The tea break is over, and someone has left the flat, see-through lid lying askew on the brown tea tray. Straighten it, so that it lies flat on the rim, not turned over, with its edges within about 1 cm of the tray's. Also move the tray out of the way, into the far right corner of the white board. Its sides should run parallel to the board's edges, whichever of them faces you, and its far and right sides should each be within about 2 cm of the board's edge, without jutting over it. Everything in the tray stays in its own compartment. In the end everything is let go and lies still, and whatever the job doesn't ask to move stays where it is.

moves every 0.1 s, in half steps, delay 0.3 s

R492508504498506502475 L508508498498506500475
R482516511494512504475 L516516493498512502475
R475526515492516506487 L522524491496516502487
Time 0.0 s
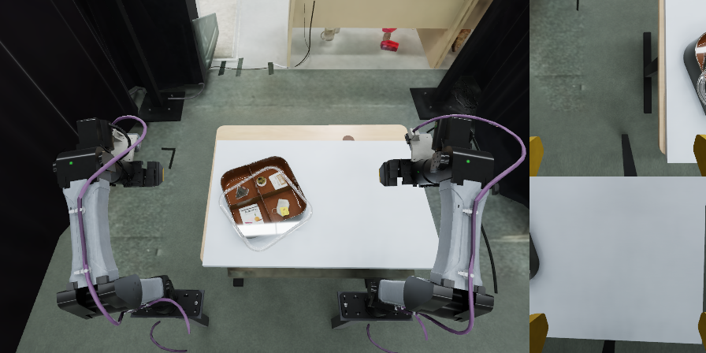C559 R589669349498589546600501503093 L414670351501589546600499500093

R473530519490520508500 L528522491498522504500
R455554534483536513500 L547534482500538506500
R436572549477552517500 L567552473500552508500
R413596562469568523500 L587572464496566508500
R407606568467582525500 L593580466496574510500
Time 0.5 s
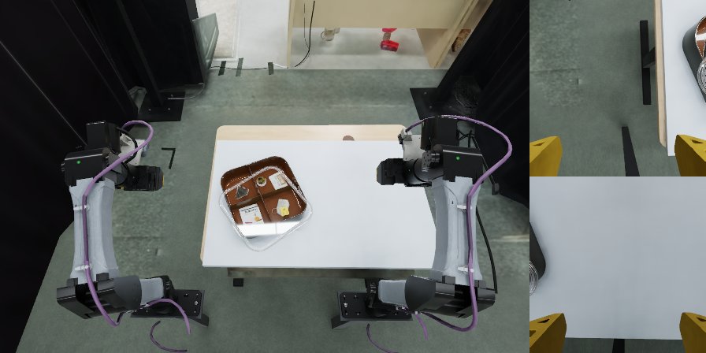C559 R584673351498591542600504497069 L417676350503592540600499494069

R407606568467590525500 L595584470496578508500
R405604568467594525500 L597584470496580508500
R403596568467594525500 L597584472498580506500
R395588573469594527500 L597584472498580504500
R393582569471590527500 L593582472496576504500
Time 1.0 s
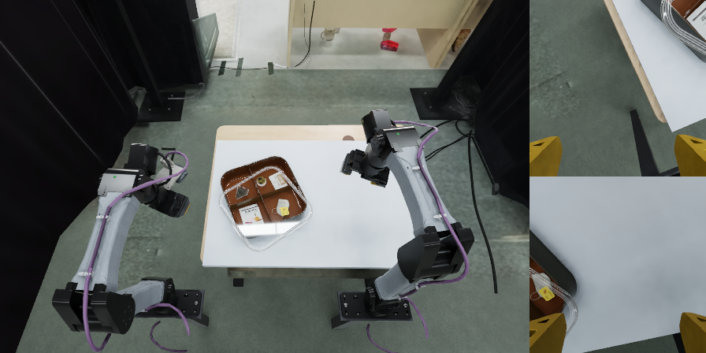C559 R566694362497598519591511461069 L433695341512595527588502453069

R390580559469586529500 L591580474496574504500
R412560540475568525500 L571562483496558502500
R431540525479552521500 L552546488496542500500
R450520512485538517500 L536526494498528498500
R458510510489528515500 L530520491498524496500
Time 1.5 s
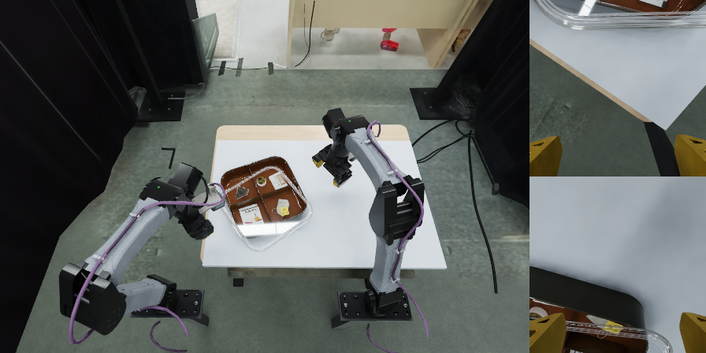C559 R548714377490599503558508419069 L451713334517598513555502416069

R462514506487522513500 L525520487496522498500
R464518504486518511500 L523522483494520498500
R470516499488512509500 L519516483494516498500
R476510493488508507500 L513512485494510498500
R482502493492504504500 L509506486494508498500
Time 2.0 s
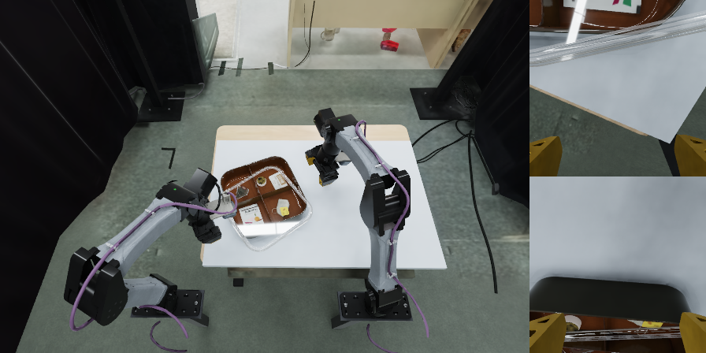C559 R541719381482598500539507408069 L457719334517598511541503409068

R484502493492502504500 L507504486494506498500
R486504491492502504500 L505506486492506498500
R486504491492502504500 L505506486492506498500
R487504489492500502500 L505504486494506498500
R494502490492500500500 L503502488494504498500
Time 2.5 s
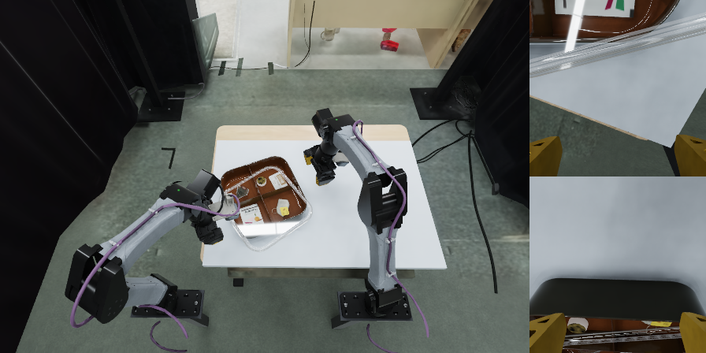C559 R539720382481598499535506407069 L458720334517598510538503407068

R498500490494500500500 L502502490
R504500490 L498500492
R504500490 L498500494
R504500492 L496500496
R504500494 L496502496
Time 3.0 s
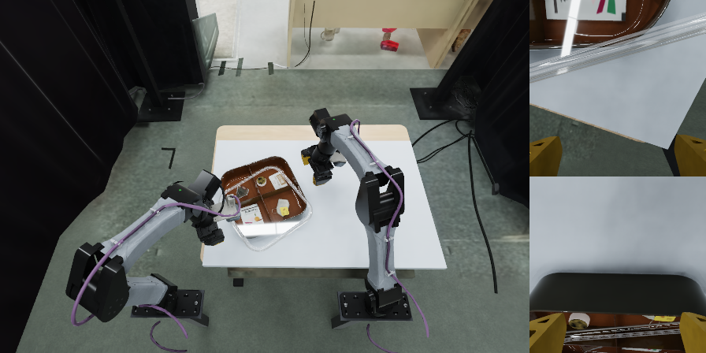C559 R537721382479598498535505407069 L459720333519598508535501406068

R504500496 L496502496
L496500498
hold
hold
hold
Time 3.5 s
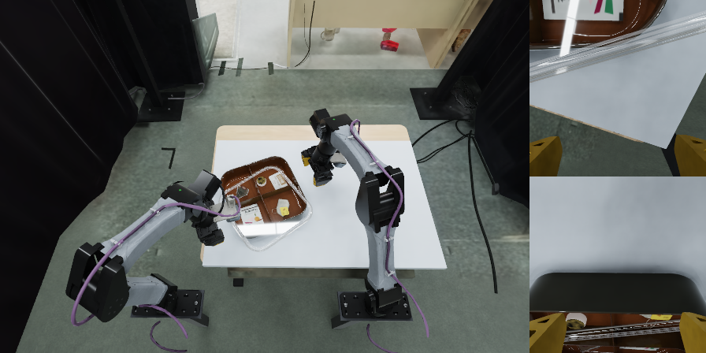C559 R537721381479598496535504406069 L459720332519598508535500406068

hold
hold
hold
R500496502
R500496502
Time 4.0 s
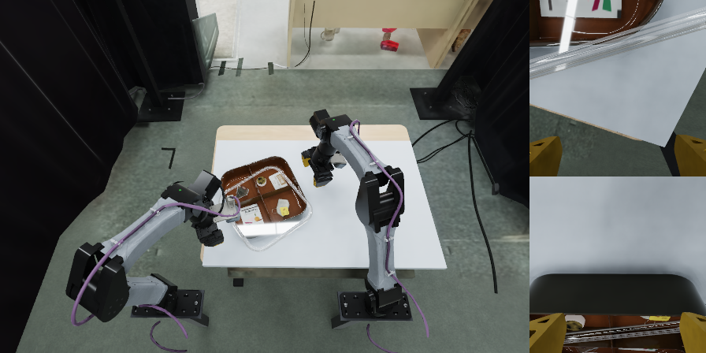C559 R537721381479598495535503406069 L459720332519598507535500406068

R500496502
R500496502
R494528500 L502534500
R488562497 L504568502
R484590499 L504600502
R476594511510500502500 L513604515508498496500
R459556520514500503500 L534560535514498493500
R447522520514500505500 L554516548518498491500
R447504518512500503500 L559488557518498489500
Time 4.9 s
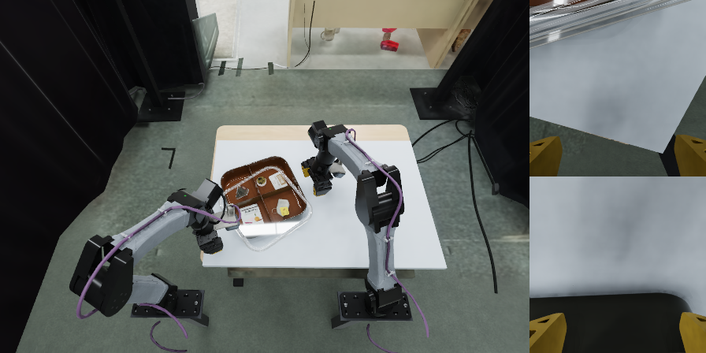C559 R538733376481598489535497406069 L457732328515599500535495406068

R453500514508500504500 L553478564518496491500
R467502523508502504500 L535480573516494491500
R476502535510502504500 L523484575512494493500
R476504547514502505500 L513488577510494496500
R474506553516502507500 L510488584510496496500
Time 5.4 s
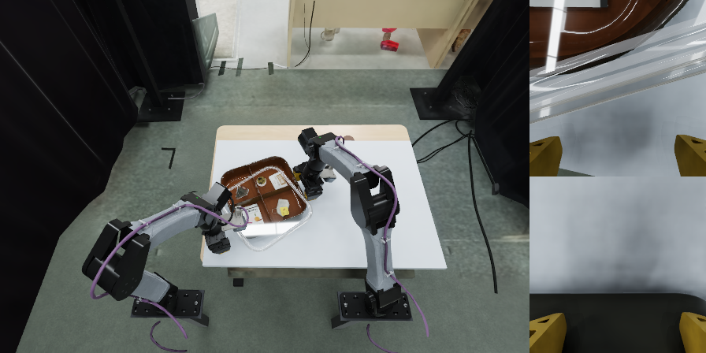C559 R531736375480598493536500407069 L463738332516599502533496406068

R476514553514500507500 L506488582510498496500
R478518553514500507500 L505488580510500496500
R477516531508500504500 L509488574510502496500
R476514509502500502500 L513488567508502496500
R479512517502508502500 L506488556508510496500
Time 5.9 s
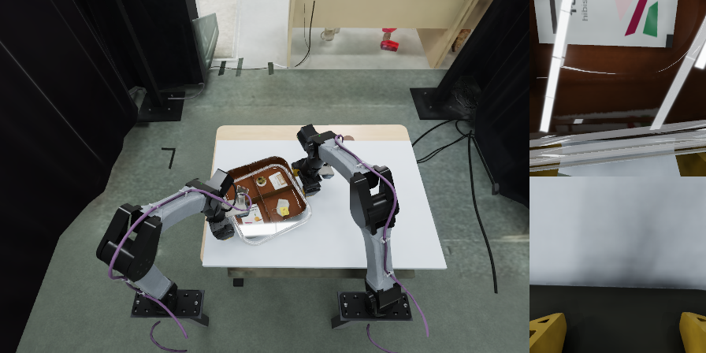C559 R529735379478598498535506407069 L464738344517599503536497407068

R477514529504514504500 L498490548506516496500
R488510509496530502500 L491488558508530494500
R497508488490542498500 L485490569508544494500
R503506468488552499500 L491490576508556492500
R504502452490558498500 L497490576508562492500
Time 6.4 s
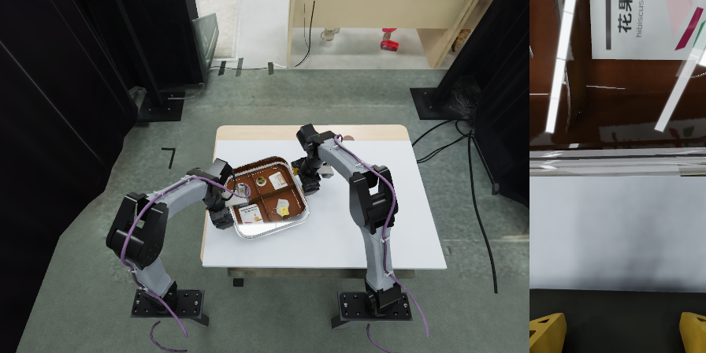C559 R529735380479598500532506405069 L463738352516599503532498405068

R491488466498542502500 L514488543506546492500
R474478491508524506500 L522490509504528492500
R467480513512510505500 L522492491502516492500
R469486515510504508500 L520492491502510492500
R467486517510502508500 L520492493502510492500
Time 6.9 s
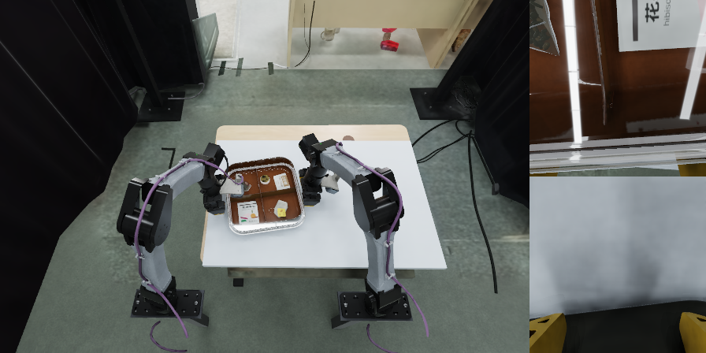C559 R533738371482598494505495400069 L459738364517599501508500400068

R467486517510502508500 L522492493502510492500
R467486517510502510500 L520492493502510492500
R467486517510502510500 L520492493502510492500
R467486515510502510500 L520492491502510492500
R467486513510502510500 L520492493502510492500
R515474515510502510500 L540492498502506492500
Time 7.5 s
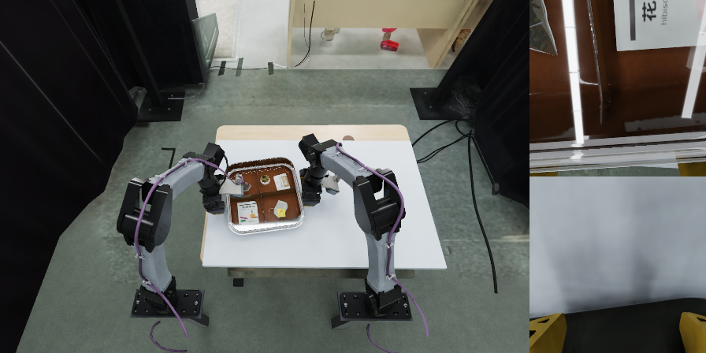C559 R533738371483598495503495400069 L459738364517599501507500400068

R563464517508500510500 L558492503502504492500
R603424518508500510500 L593492512502500492525
R633392520508498506500 L619492525502496492525
R646380506 L640496534500494494513
R638376496500490500500 L646498536500494496500
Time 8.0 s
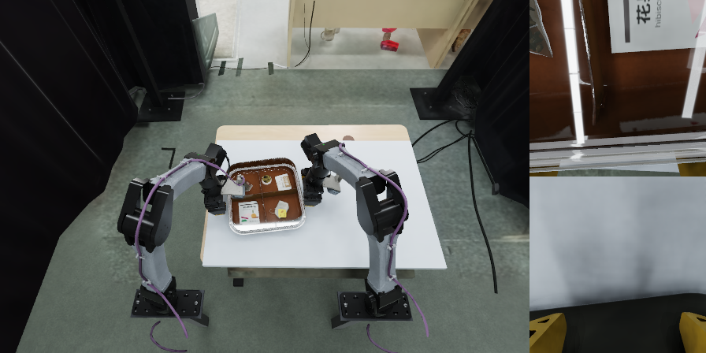C559 R536735372481598497501498400069 L462737364517599501505500400074

R619416481498482498524 L649500530498494496500
R603456465496476496524 L649500524498494496500
R592486446498464492513 L649500518498492492500
R587496440502454490500 L649502512497492488500
R591500430507442484500 L648504506495492476500
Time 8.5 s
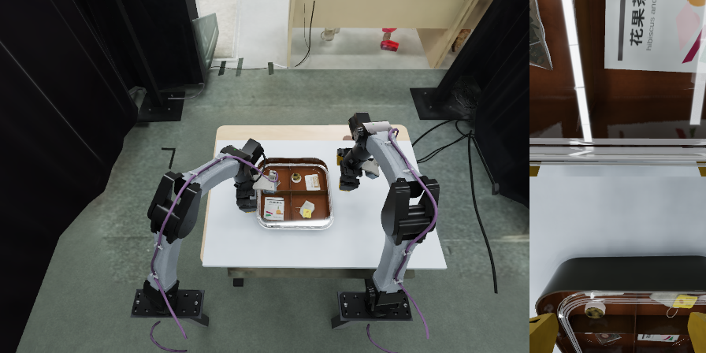C559 R563717376480598504497504400086 L490737369520598501499501400092

R593498428513434479500 L648504502495492468500
R593500426521424475500 L650500497494492458500
R593502430527416471500 L654492499496492450500
R591504432531410469500 L664484505499492442500
R589504434533406467500 L675476508501492436500
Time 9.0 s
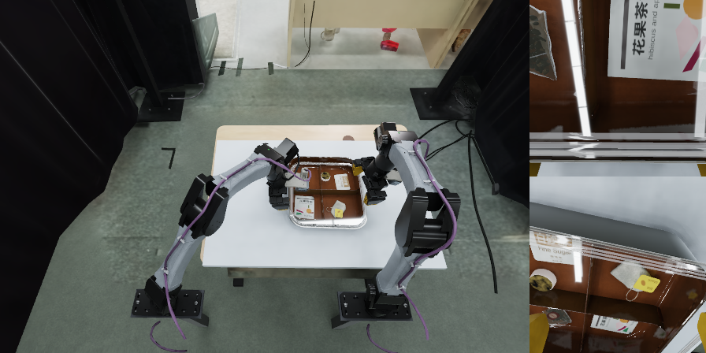C559 R579716361483599501526505404092 L519738370531595499498500400092

R585506436532402465500 L677474512503492434500
R583506436534400462500 L675472514505492432500
R577504439532400463500 L665470517505494434500
R572504443532402463500 L653468517505494436500
R562502451528408465500 L639464520507496436500
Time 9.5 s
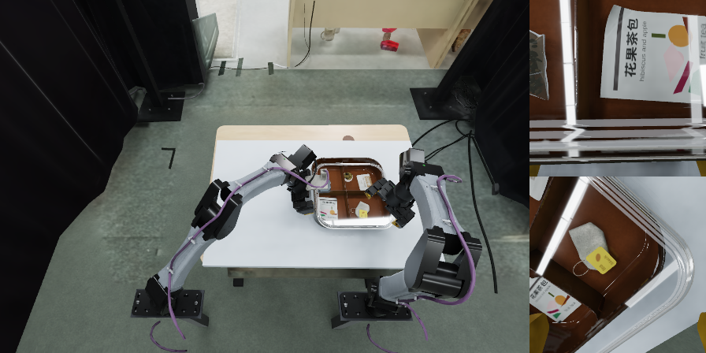C559 R591718345492599511566513426092 L541739368552585497500497400092

R554504454527412467500 L627462520507496438500
R542502464523420473500 L613458521507498442500
R535502470521426477500 L603458520508498444500
R523498485519438481500 L589454516508498452500
R516498493515450485500 L579452515508498456500
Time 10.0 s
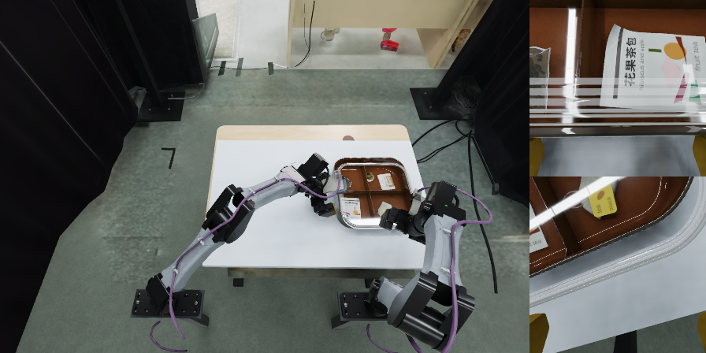C559 R602719329501597525594508466092 L561741367573569498501496400092

R510496506513464487500 L563452513508498464500
R508498510510476492500 L551452512509500470500
R508498510508484494500 L543454512509500474500
R510498510508490496500 L539456512509500478500
R510498510508492496500 L537458512509498478500
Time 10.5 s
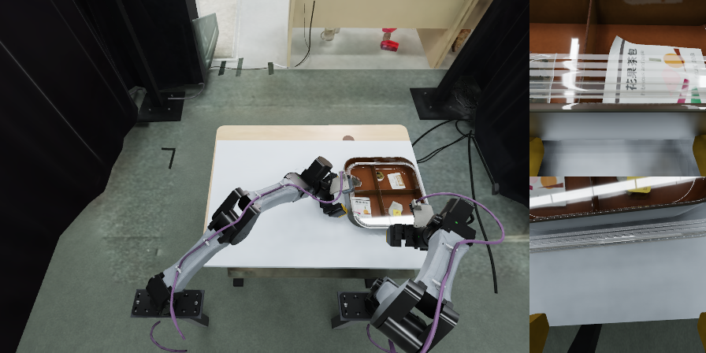C559 R605719324500595531600502493092 L569741368582557498501495400092

R510498510508494496500 L535460513509498478500
R508498510506494496500 L530462511509498480500
R506498508 L526468509509500484500
R504498504 L518474509507500488500
L512482507506500492500
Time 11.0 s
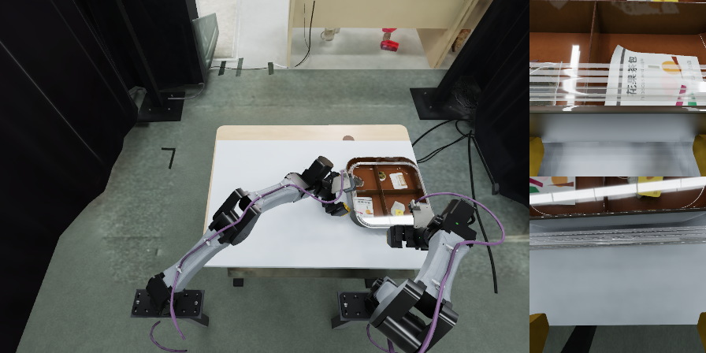C559 R605719324500594533600501498092 L571740369584553498501496400092

L504490506504500496500
hold
L498504502
L498504500
L498504500
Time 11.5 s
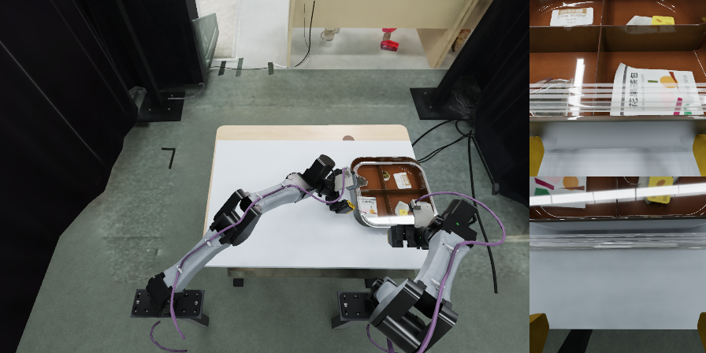C559 R606719325500594535600500500092 L574735370588548500501499400092

L496506500
L498504500
L498506500
L498504500
L496504500
L498504500
L498504500
L498504500
L498504500
L498504500
R503508514 L478500501501500512500
R507514528 L460496500499500522500
R507550530 L424480499500498538500
R507580528 L392452505500496550500
R505602522 L374418507502494538500
R509604524 L363394516505490522500
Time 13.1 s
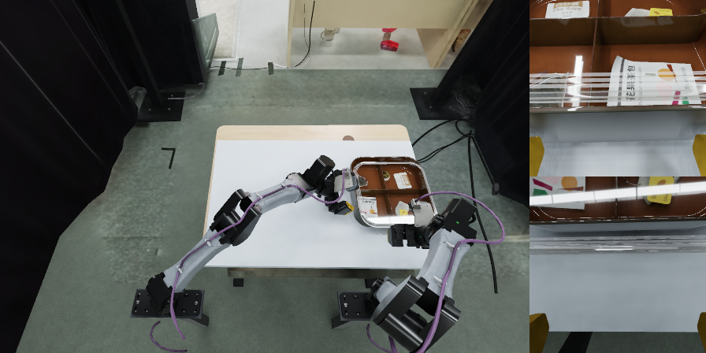C559 R607721326499594534600501499092 L573738368586552498499499400092

R516562539508502492500 L353394522504484508500
R520522551510502490500 L355406526506480500500
R523492559509502488500 L367412524508476492500
R518486555506502490500 L379408519509474486500
R518482555504504492500 L389400519511472479500
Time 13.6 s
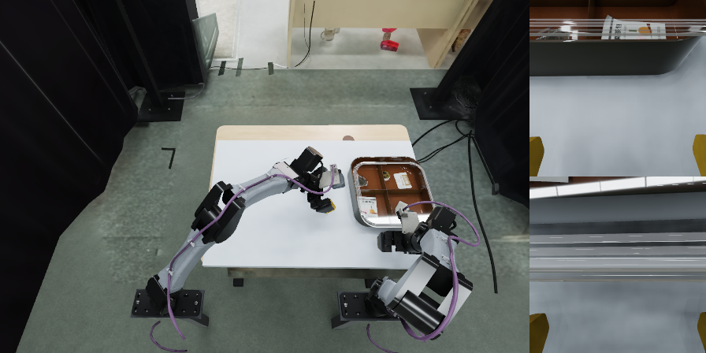C559 R605739328495595531600505500092 L553728367576565498501497400092

R520480555506504492500 L395392523511470475500
R517482557504506492500 L401396524511468474500
R513484564504508492500 L407402522509468474500
R512486584504512490500 L419416516507472476500
R512486600506514490500 L428426511505474478500
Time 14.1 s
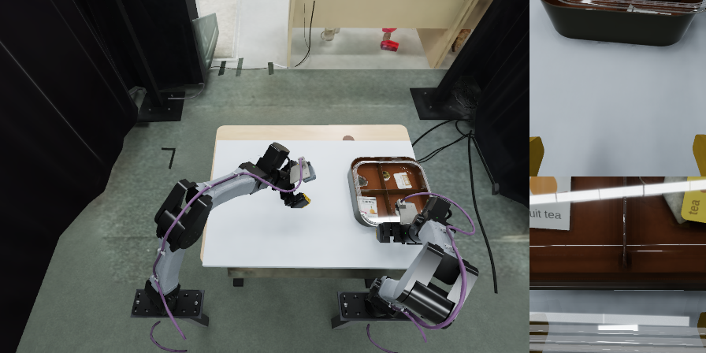C559 R605739335496594533600504500092 L530718368579561511515499401092

R521486615506510492500 L442438511505478482500
R530482629510506490500 L452448508503482486500
R536480627514502489500 L466458507504486490500
R531480617514498489500 L472466505502490492500
R524484595512500489500 L474472503502490494500
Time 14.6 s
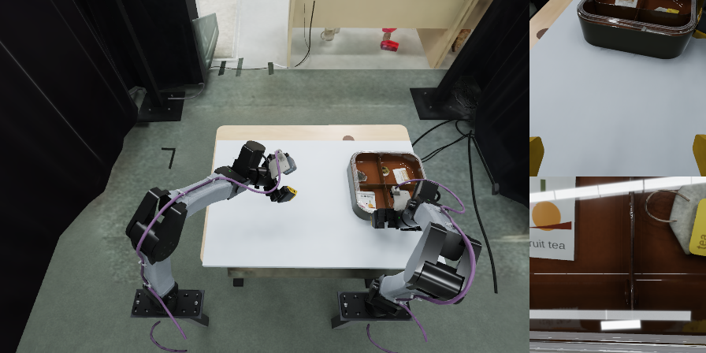C559 R604740347496596529600505498092 L519708370582552524528500404092

R517486579510500492500 L474474503500490496500
R510486556510500492500 L472476501500492496500
R510488542508500492500 L474474501502492496500
R509488534508502492500 L478476503502492496500
R509488534508502492500 L488482503
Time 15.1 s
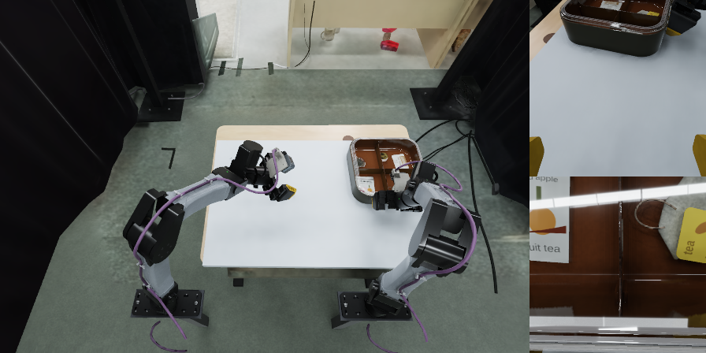C559 R607739362497595531600504499092 L518706370583550525530499404092

R509488534508502492500 L496494502
R509488534508502492500 L496504502
R509490530508500494500 L496508502
R509492524506500494500 L498506502
R507494516506500496500 L498504504
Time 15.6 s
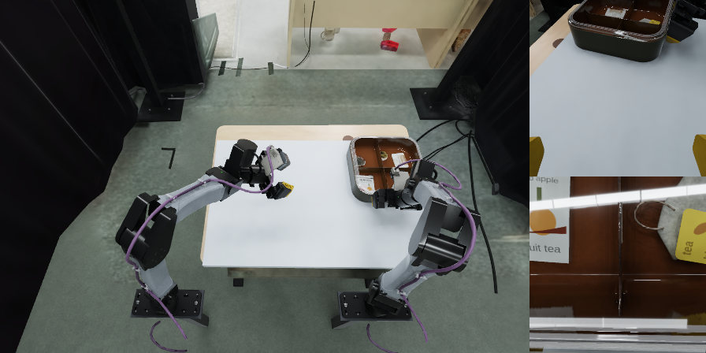C559 R607739363498595531600503499092 L515702370583547528532499405092

R504498508
R503494482
R500490456
R498462418
R495432382
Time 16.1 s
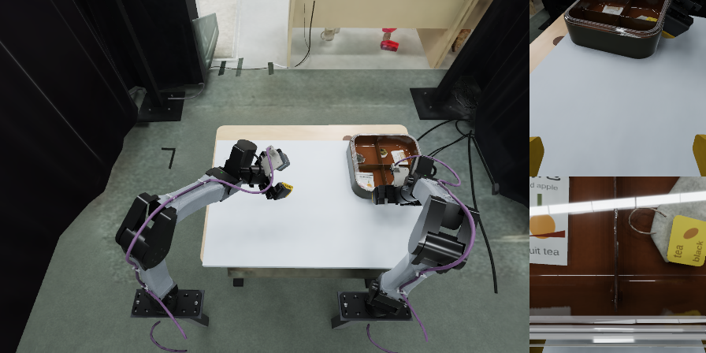C559 R608738367500594534600500499092 L515703370583548529533499406092

R503398378506508500500
R499390382510514504500
R497394394520524505500
R498400404530534509500
R497428420528536511500
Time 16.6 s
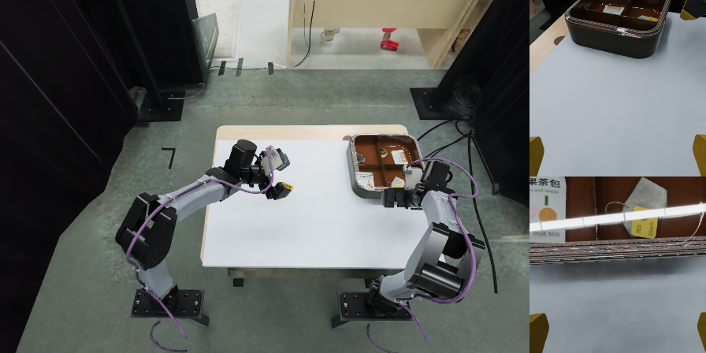C559 R612722358509589545600494493092 L515703370583548529533499406092

R493452436525532515500
R486496457511520518500
R482526465499510518500
R479538473493502516500
R479534475493500514500
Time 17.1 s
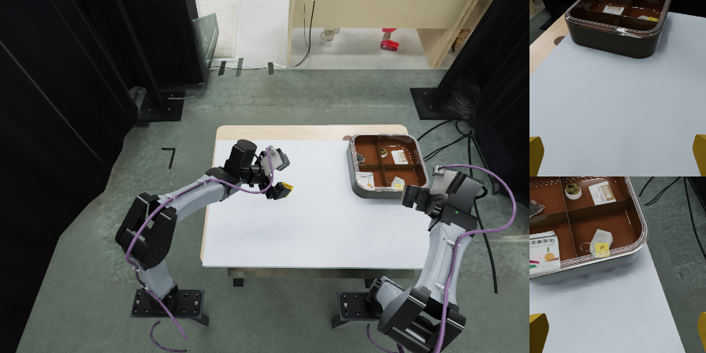C559 R617696348525572564595493471092 L515703370583548529533499406092

R481532475493500512500
R481532475493500512500
R483526477492500510500
R487514483494498506500
R492506490
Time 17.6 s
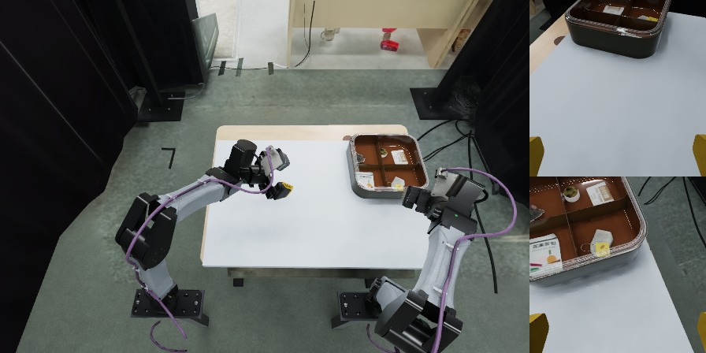C559 R617698347524573564595497468092 L515703371583548529533499406092

R496504496
hold
hold
hold
hold
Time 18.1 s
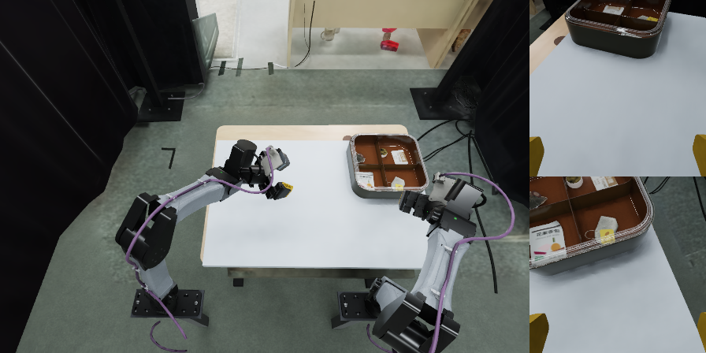C559 R615700344521575562595500468092 L515703371583548529533499406092

hold
hold
hold
hold
hold
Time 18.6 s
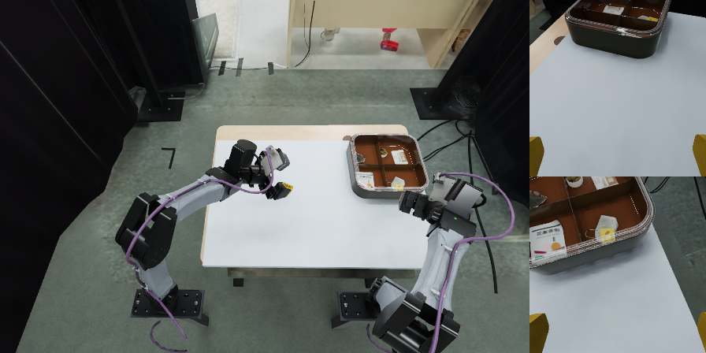C559 R615700344521576562595500468092 L515703371583548529533499406092

hold
hold
hold
hold
hold
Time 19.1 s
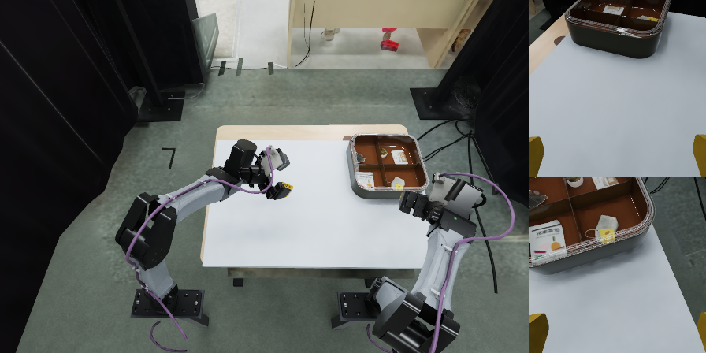C559 R615700344521576562595500468092 L515703371583548529533499406092

done
